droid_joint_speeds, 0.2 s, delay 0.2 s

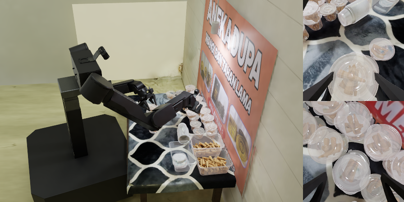R joints -49 9 41 -52 -35 5 60, 633 -72 112, 44 25 -86, 50 -86 0, 93. L joints 12 -14 -13 93 29 -49 -55, 402 61 104, 34 -70 -63, -90 -44 0, 63. Camera -199 -1445 1264, 30 77 -56, 93 -37 0

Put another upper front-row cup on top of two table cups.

[0.01, 0.01, 0.00, -0.01, 0.00, 0.01, -0.01, 0.06, 0.01, -0.01, 0.00, 0.00, 0.00, 0.00, 0.00, 0.40]
